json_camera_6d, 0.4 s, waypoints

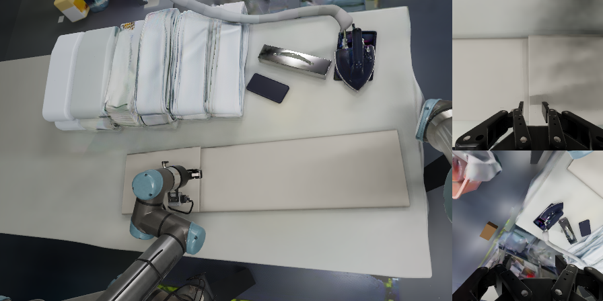R 507 -449 638, 3 -17 99, -83 55 12, 87. L -121 79 1086, 30 -4 95, -95 7 30, 40. Camera 1058, -31 -26 -92
{"right": {"position": [0.507, -0.449, 0.638], "rotation": [0.562, 0.818, 0.120, -0.826, 0.550, 0.121], "gripper": 0.087}, "left": {"position": [-0.121, 0.079, 1.086], "rotation": [0.082, 0.996, 0.020, -0.952, 0.072, 0.299], "gripper": 0.040}}

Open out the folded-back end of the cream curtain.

{"right": {"position": [0.507, -0.449, 0.638], "rotation": [0.562, 0.818, 0.120, -0.826, 0.550, 0.121], "gripper": 0.088}, "left": {"position": [-0.116, 0.091, 1.101], "rotation": [0.113, 0.988, 0.103, -0.952, 0.078, 0.295], "gripper": 0.040}}
